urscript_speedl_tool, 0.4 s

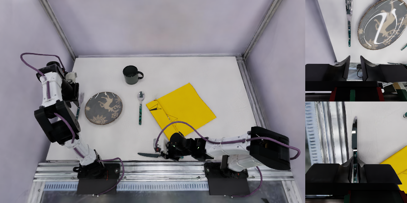R 39 938 241, -72 69 6, 8 -1 100, 12. L -417 814 469, -1 99 15, 100 -1 9, 36. Camera 956, -2 86 51, 100 2 0

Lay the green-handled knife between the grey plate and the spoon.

speedl(in_tool([0.041, 0.004, -0.021, -0.02, 0.16, -0.03]), a=5) # right
rq_move(255) # right
speedl(in_tool([0.000, 0.000, 0.000, 0.00, 0.00, 0.00]), a=5) # left
rq_move(150) # left
